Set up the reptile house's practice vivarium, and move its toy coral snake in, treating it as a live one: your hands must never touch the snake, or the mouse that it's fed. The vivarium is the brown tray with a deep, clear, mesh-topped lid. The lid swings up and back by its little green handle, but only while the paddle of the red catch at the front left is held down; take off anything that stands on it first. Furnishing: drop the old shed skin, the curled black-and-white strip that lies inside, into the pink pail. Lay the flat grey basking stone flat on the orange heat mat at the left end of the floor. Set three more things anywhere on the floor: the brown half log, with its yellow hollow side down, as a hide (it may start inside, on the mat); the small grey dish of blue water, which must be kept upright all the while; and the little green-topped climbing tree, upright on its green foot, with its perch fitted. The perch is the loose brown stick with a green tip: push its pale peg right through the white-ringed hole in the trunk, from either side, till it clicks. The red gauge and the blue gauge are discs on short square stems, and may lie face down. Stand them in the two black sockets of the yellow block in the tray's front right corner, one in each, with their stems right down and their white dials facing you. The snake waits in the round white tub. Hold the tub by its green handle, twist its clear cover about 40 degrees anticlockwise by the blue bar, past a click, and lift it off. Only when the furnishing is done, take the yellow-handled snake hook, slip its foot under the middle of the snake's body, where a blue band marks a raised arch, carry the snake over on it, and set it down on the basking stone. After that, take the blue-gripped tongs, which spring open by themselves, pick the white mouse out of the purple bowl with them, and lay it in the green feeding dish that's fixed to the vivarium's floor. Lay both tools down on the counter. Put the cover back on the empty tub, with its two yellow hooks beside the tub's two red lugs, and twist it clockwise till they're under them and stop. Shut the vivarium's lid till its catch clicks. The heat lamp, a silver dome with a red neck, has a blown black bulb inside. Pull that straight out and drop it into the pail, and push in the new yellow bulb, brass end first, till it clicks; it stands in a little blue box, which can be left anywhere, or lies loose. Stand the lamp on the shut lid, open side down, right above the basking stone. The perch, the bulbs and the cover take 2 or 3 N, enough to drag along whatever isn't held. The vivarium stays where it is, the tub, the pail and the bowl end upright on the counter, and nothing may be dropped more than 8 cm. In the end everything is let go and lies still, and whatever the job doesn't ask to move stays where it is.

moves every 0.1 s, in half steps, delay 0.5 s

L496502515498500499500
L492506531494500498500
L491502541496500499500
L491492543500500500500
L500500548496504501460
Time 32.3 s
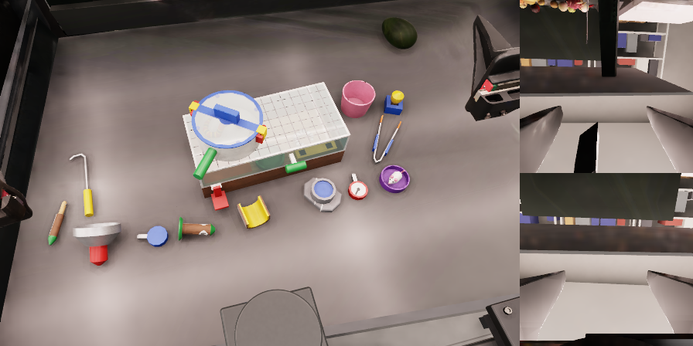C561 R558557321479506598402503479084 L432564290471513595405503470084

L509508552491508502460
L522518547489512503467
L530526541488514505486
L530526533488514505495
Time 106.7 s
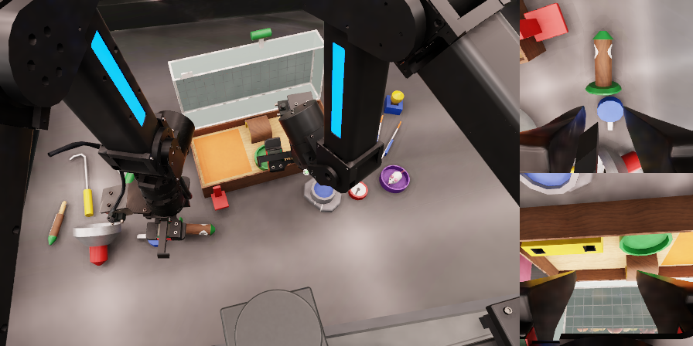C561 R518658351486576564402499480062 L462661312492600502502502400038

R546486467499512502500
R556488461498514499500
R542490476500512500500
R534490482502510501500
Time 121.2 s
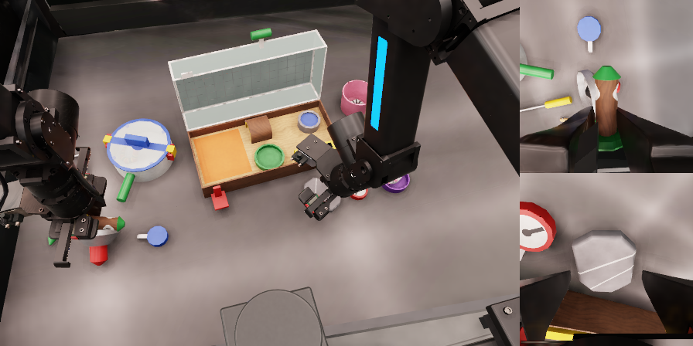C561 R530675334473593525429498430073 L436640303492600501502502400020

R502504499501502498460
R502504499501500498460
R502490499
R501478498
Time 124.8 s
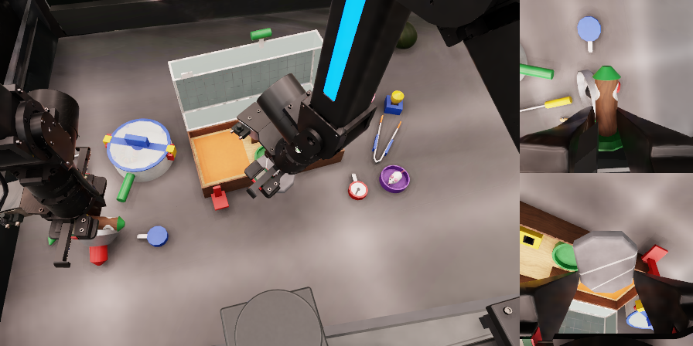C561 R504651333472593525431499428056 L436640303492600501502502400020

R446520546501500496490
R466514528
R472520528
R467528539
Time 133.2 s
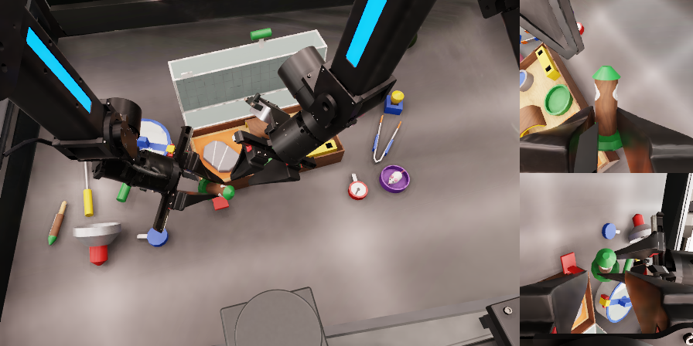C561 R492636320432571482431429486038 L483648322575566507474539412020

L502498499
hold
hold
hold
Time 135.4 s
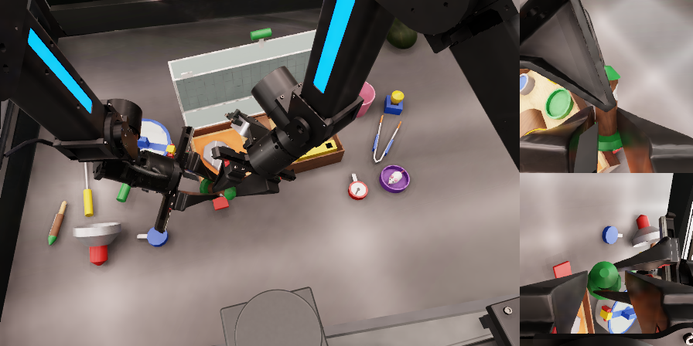C561 R484644318433572482429431487038 L484647321577564506474540412020

R501500498500500500479
R501500498500500500479
R501500498498500499479
hold
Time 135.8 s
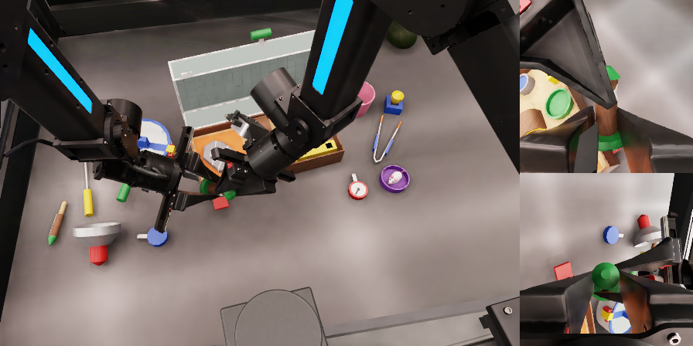C561 R484644318433572482429431487023 L484647321577564506474540412020

hold
hold
hold
L500500500502500501514
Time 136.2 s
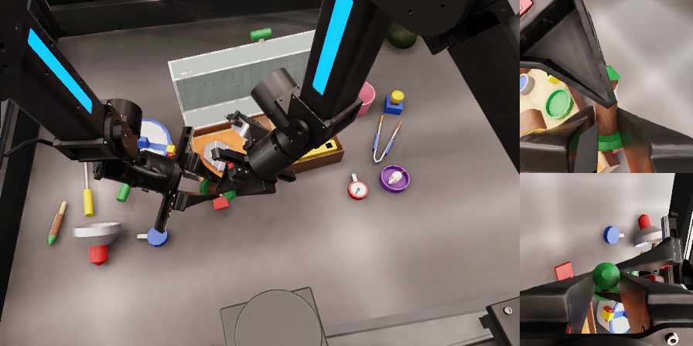C561 R484644318433572482429431487022 L484647321577564506474540412020

L500500500502500501513
L499500502502500501511
hold
hold
hold
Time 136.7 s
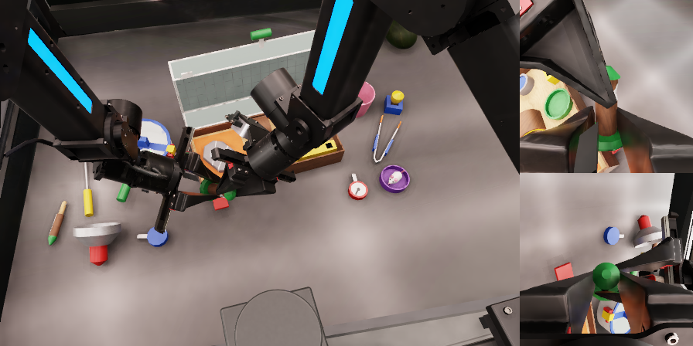C561 R484644318433572482429431488022 L484647321577564506474539412020

hold
L484490498
L468476498
L456468494
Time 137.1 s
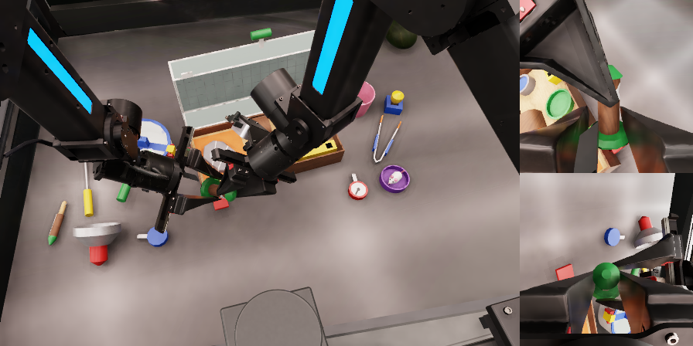C561 R484644317434572481428431488022 L484647321577564506474540412031

L456466492
L445480487499502510500
L432494484503504519500
L426504482503504526500
L424506484505504528500
L424506484505502528500
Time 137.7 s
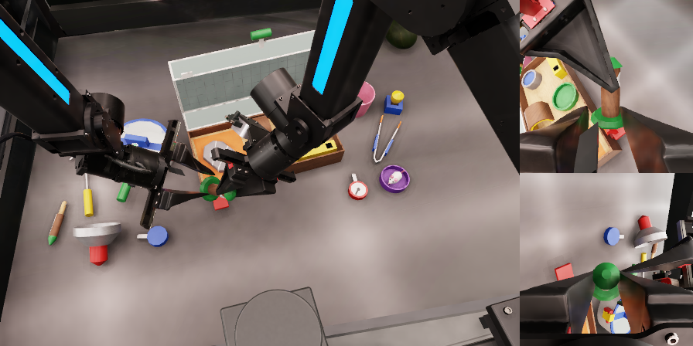C561 R484644318434572481428431488022 L479643322577564508475541412031

L423504486505502526500
L421504485505502528500
L421504485507504529500
L423504486507504529500
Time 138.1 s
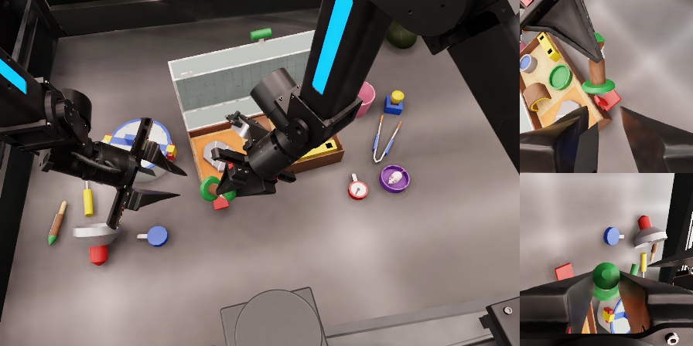C561 R484644318434572481428431488022 L466641320569572508469540414031

L423504488507504527500
L420502489507502529500
L422502489507502527500
L420506489507502529500
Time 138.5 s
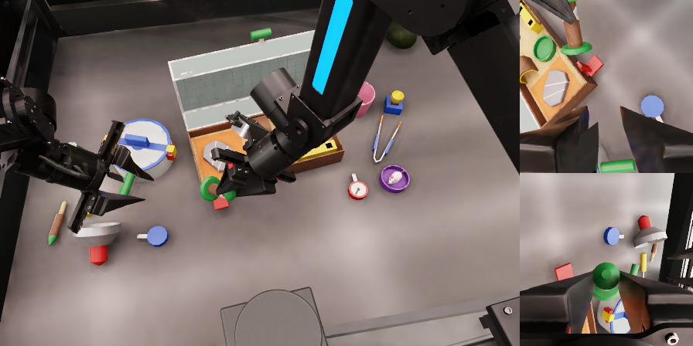C561 R484644318434572481428431488022 L452641318557582511462538416031

L418512488506504531500
L426512489507504529500
L430522492508502525500
L431534494506502522500
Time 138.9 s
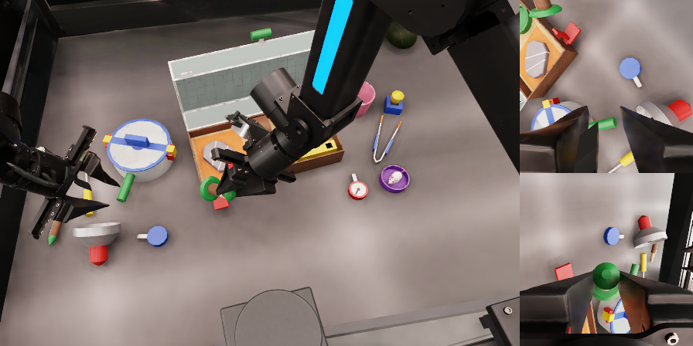C561 R484644318434572481428431488022 L438641315543589514455535418031

L434540493504502522500
L440548492504502522500
L443554497507502520500
L447556496506502518500
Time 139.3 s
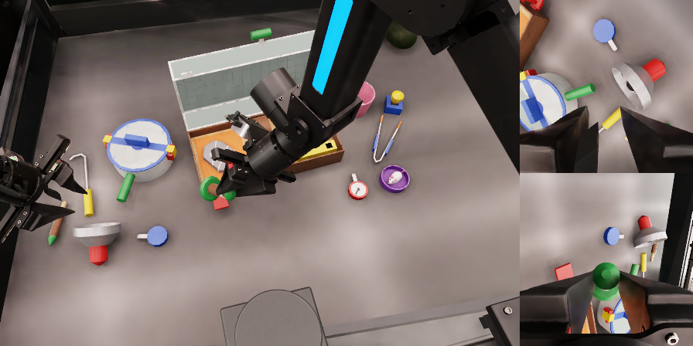C561 R484644318434572481428431488022 L426643313529594517449530420031

L463536498503500513500
L468528502503500511500
L470528502503500511500
L471530499501500511500
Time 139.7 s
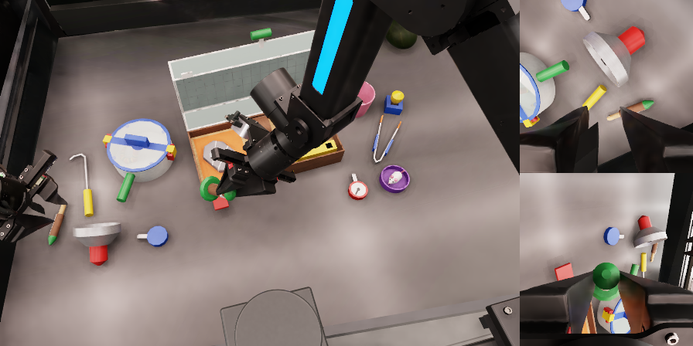C561 R484644318434572481428431488022 L414651311517596521444527422031

L476526498502500509500
L479520501502500507500
L482516497502500507500
L484516498500500506500
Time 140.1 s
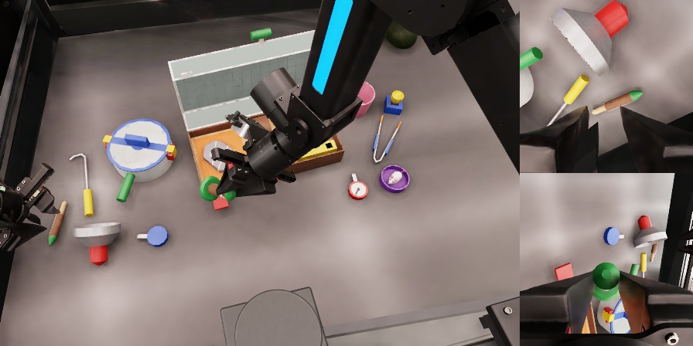C561 R484644318434572481428431488022 L408658311510597523442524423031

L484516498
L484516498500500506500
L486514498
L490510499501536513500
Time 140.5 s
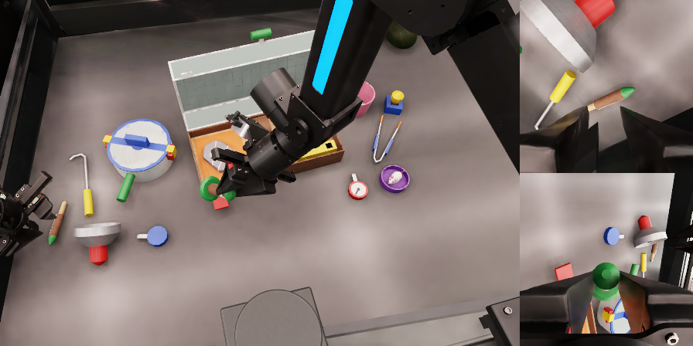C561 R484644318434572481428431488022 L404662311506597524440523423031

L494506498501572521500
L496502499501594527500
L499504498499600529500
L499504498499602529500
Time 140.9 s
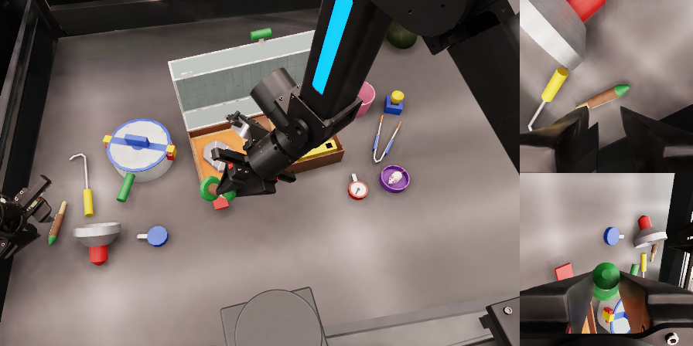C561 R484644318434572481428431488022 L402664310504597525440522423031

L498502499499604527500
L498502499500566516500
L501504498500530508500
L501504498499508502500
